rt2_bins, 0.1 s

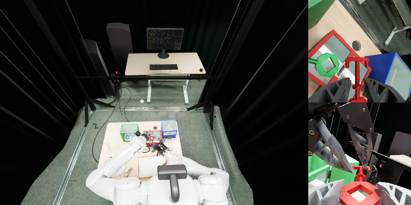R 405 86 238, 77 64 -2, 63 -74 25, 42. L 431 121 252, 63 -23 -74, 48 -63 61, 16. Camera -57 72 1274, 64 -1 -77, -3 -100 -1

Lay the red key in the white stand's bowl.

0 128 128 128 128 128 128 255 129 127 127 128 128 128 203
